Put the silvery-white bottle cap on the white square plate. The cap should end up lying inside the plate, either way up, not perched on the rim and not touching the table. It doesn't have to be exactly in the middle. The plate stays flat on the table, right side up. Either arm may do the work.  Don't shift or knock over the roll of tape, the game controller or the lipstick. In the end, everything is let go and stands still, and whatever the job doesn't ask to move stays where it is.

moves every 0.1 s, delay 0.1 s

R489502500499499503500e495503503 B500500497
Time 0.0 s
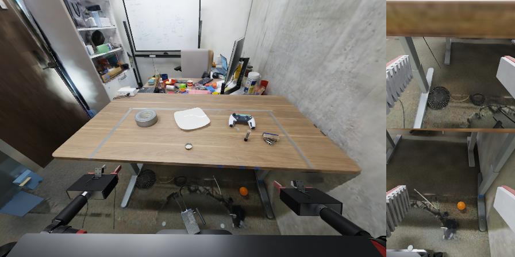C541 R599640315501561580600499499070e609624194 L396638337501535594600501499070e394628197 E500541

R459503502497495513500e483513513 L497500499
R418500502494489524500e467523527 L497500499
R382485498494481531500e454527540
R360460488496471533500e446525549
R356436473499463532500e443519557
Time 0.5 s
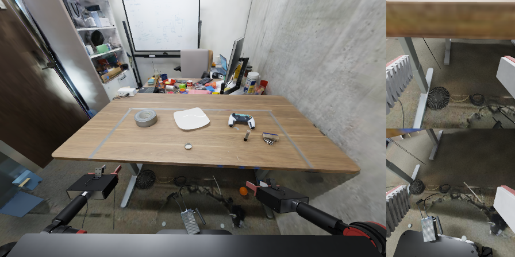C541 R558636314459560569590537521070e597631205 L396638337501535594600501499070e394628197 E500541

R371421456503460527500e444510557
R400421445507461520500e450502550
R433436447508468514500e462497539
R465460465506481508500e478496522
R488485487503493503500e491498507
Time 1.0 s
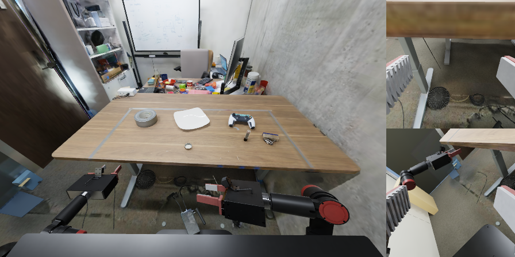C541 R503601290408530524538560570070e572635230 L396638337501535594600501499070e394628197 E500541

R498497499
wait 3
B503504505
B507507510
B510510515
B512512516
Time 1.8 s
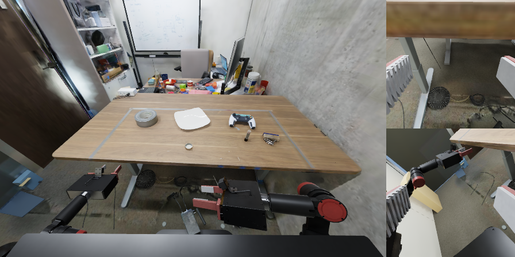C541 R502598292406529518533559574070e573634239 L396637339498535594600501501070e398627200 E500541

B513513518
B513513518
B513513519
B513513519
B513513519
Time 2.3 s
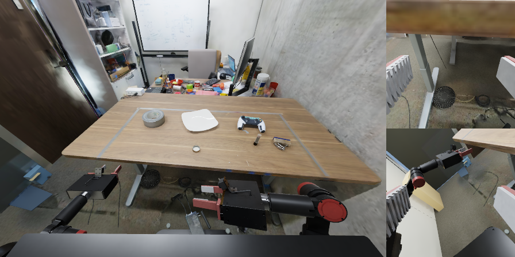C542 R504600289406529520534559573070e574636234 L398639338500535594600501500070e398629198 E500541

B513513518
B513513518
B513513518
B513513518
B513513519
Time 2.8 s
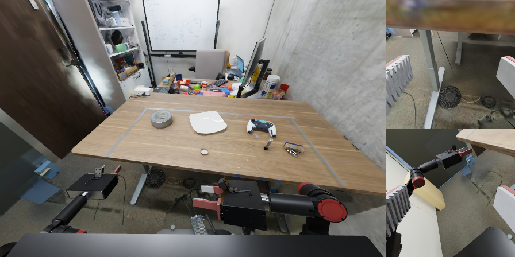C540 R506602291406529519533559573070e576638236 L400640339499535594600501500070e400630199 E500541

B513513519
B513513519
B513513518
B510509513
B506506508
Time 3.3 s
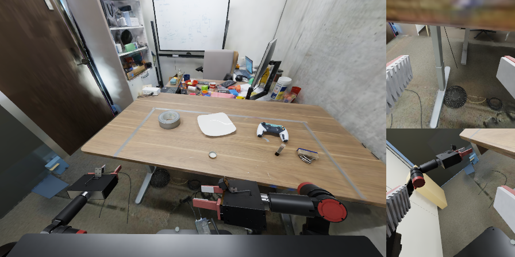C542 R505599289406529520534559573070e575635234 L400638338500535594600501500070e399628198 E500541

hold
hold
hold
hold
hold
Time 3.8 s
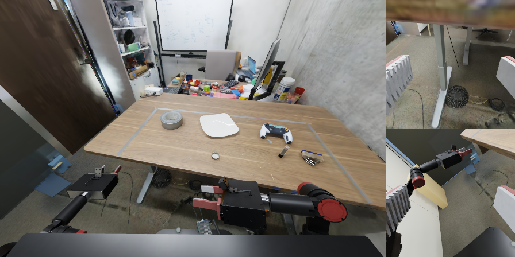C542 R506599289406529520534559573070e575635234 L401638338500535594600501499070e399628198 E500541

R501502504500501499500e499500502
R503507514502502496500e497499509
R505512528505503492500e495498518
R508516539507504488500e492497527
R512518547509505486500e491495531
R516518552509505484500e490492535
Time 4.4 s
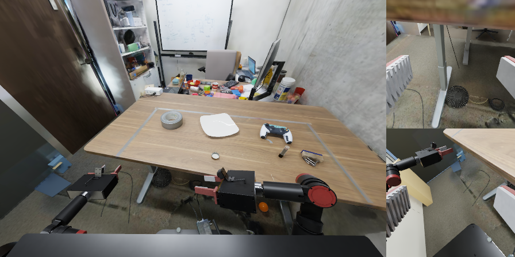C541 R505608306414542530548544576070e567635246 L396640339500535594600501499070e395630199 E500541

R519517554508505482500e489489540
R521513553507504481500e488486541
R522509548506503482500e488483540
R521505543505502483500e489482536
R520502537503502484500e490480534
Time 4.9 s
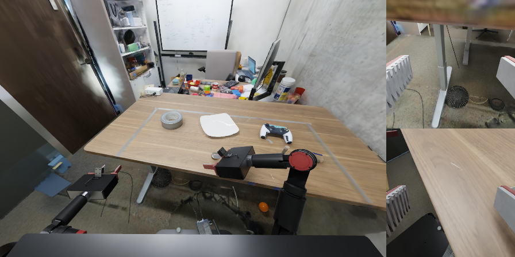C541 R516615332433562541563517576070e563629263 L396640339500535594600501499070e395630199 E500541

R519498529502501486500e491481529
R515497522501500488500e492483523
R510497515500500491500e494487516
R506498508500500495500e497493509
R502499503e499498502
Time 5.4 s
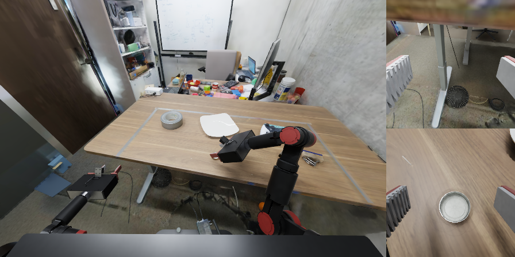C541 R524615344449574544565500576070e558621276 L396640339500535594600501499070e395630199 E500541

hold
hold
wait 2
R500505501
R499511501
R498514501
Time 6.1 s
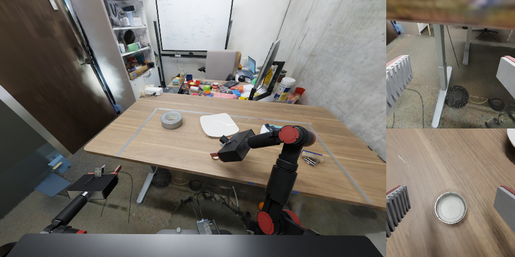C541 R524616345450574544566500576070e558621276 L396640339500535594600501499070e395630199 E500541

R498513501
R499513501500500500491
R499514501501500500491
R499513500500500500495
R499509499
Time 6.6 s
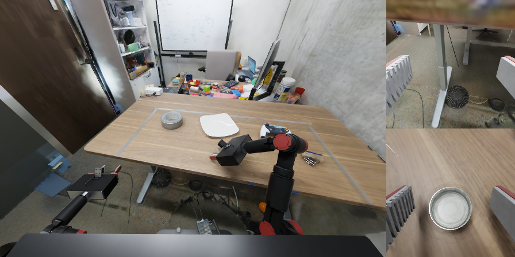C541 R523624346450574544566500575063e559624271 L396640339500535594600501499070e395630199 E500541

R500506500
R500503500500500500462
R500500500500500500462
R500500500500500500473
R500500500500500500485
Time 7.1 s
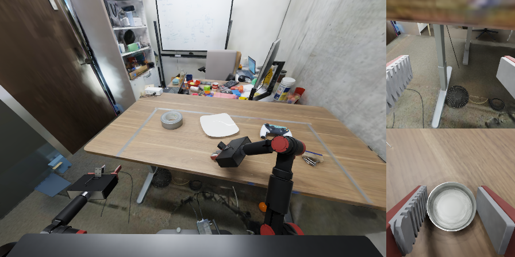C541 R523626346450574544566500575038e559625270 L396640339500535594600501499070e395630199 E500541

R500500500500500500487
R500500500500500500487
R500500500500500500487
R500494500
R500488500
R500485500
R500485500
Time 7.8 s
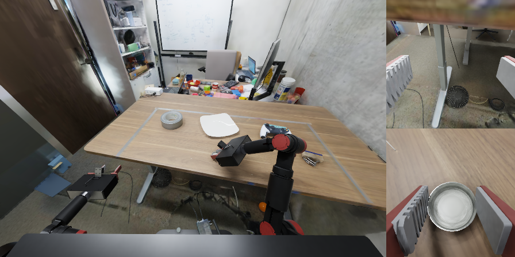C541 R523623345450575543565500576037e559623272 L396640339500535594600501499070e395630199 E500541

R500486501
R500486501
R500486500
R500490500
R500496500
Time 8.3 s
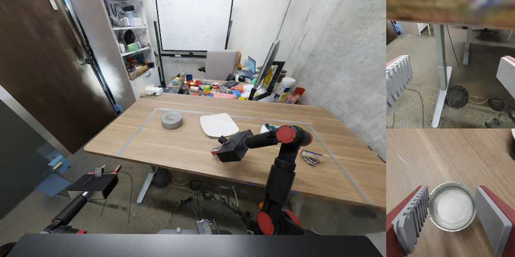C541 R523616345450575543565500576037e558620277 L396640339500535594600501499070e395630199 E500541

hold
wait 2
R502499509500503501490e498498501
R509496532500510502490e495491508
R518494557499517503490e492482516
R524494573499521503490e488474522
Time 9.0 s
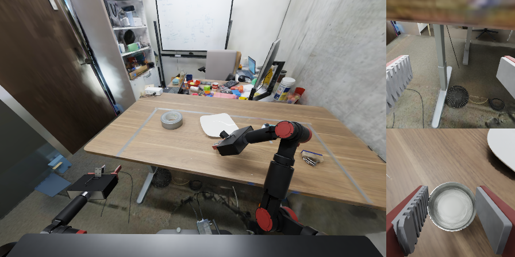C541 R527615356453574549573501568037e556617280 L396640339500535594600501499070e395630199 E500541

R525496577499521502490e487469523
R522499571499519500490e486466522
R515500561500515498490e487466519
R506499548501510497490e489469515
R499499534501506497490e491475511
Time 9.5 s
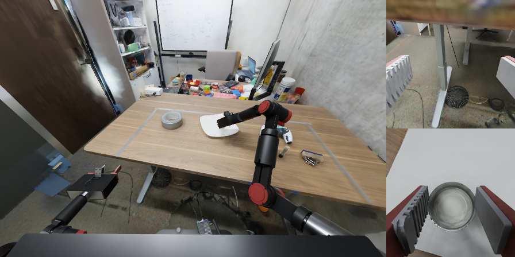C541 R538614393472574561592502539037e550601291 L396640339500535594600501499070e395630199 E500541

R497498519501502498490e495484506
R498498507e498493503
hold
hold
hold
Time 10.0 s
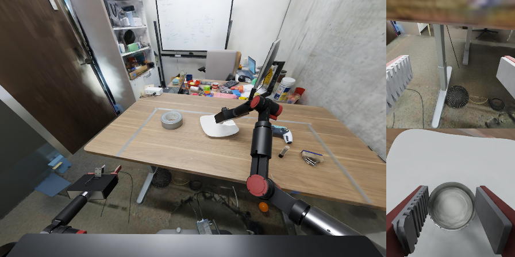C541 R537614400476574563593500536037e548595293 L396640339500535594600501499070e395630199 E500541

hold
R501506500
R500512500
R500514500
R500514500e508511498
R500514499e509512499
R502514500
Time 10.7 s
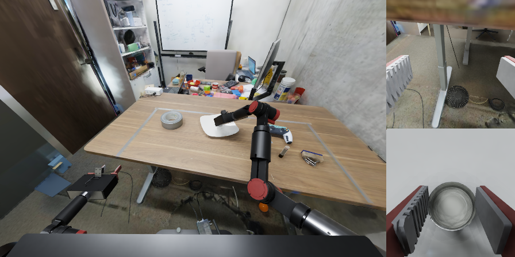C541 R537619400476574563593500536037e549598292 L396640339500535594600501499070e395630199 E500541

R500509500
R500506500
R500503500
R500501500
R500501500500500500519e506504502
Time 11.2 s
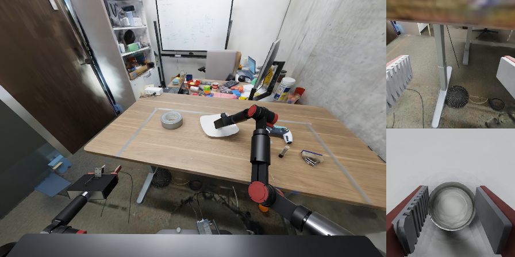C541 R537623400476574563593500536037e550601291 L396640339500535594600501499070e395630199 E500541

R500500500500500500519e506504502
R501500500500500499512
hold
hold
hold
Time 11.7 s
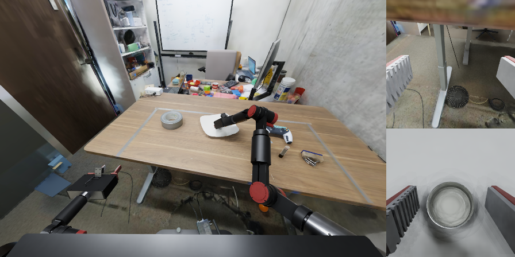C541 R537623400476574563593499536055e551601291 L396640339500535594600501499070e395630199 E500541

hold
R500494499
R500488499
R500486499
R501486499
R501486498
R501487496
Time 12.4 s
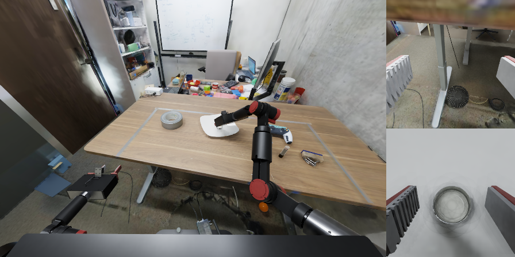C541 R538619399476575562593500536055e551600293 L396640339500535594600501499070e395630199 E500541

R502487495e505500504
R502487495e507500505
R503488496
R501494498
hold
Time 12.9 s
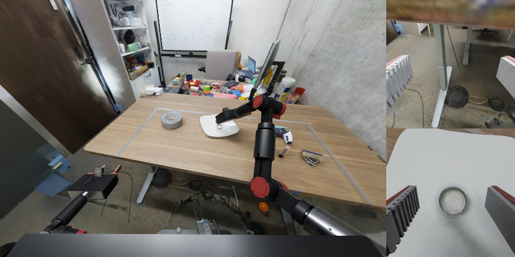C541 R538612397476575562593500536055e552599294 L396640339500535594600501499070e395630199 E500541

hold
hold
hold
hold
hold
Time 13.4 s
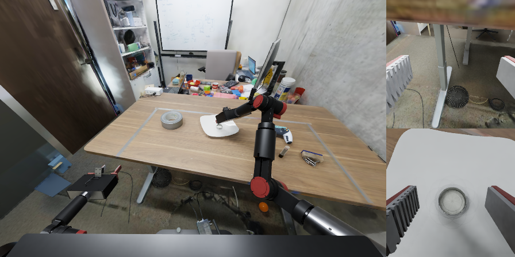C541 R538612397476574562593499536055e552599294 L396640339500535594600501499070e395630199 E500541

hold
hold
hold
hold
hold
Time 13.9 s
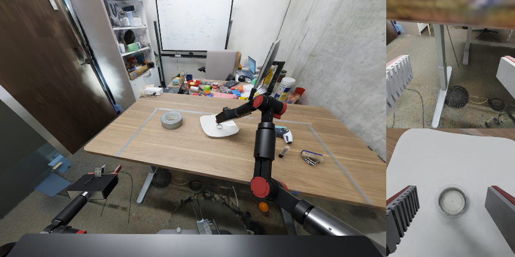C541 R538612397476574562593499536055e552599294 L396640339500535594600501499070e395630199 E500541

hold
hold
hold
hold
hold
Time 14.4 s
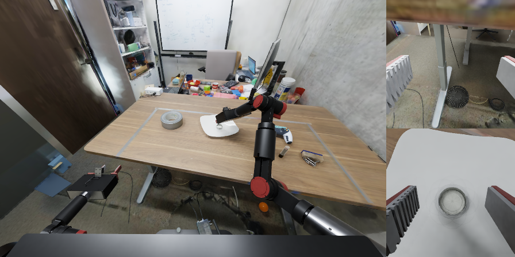C541 R538612397476574562593499536055e552599294 L396640339500535594600501499070e395630199 E500541

done
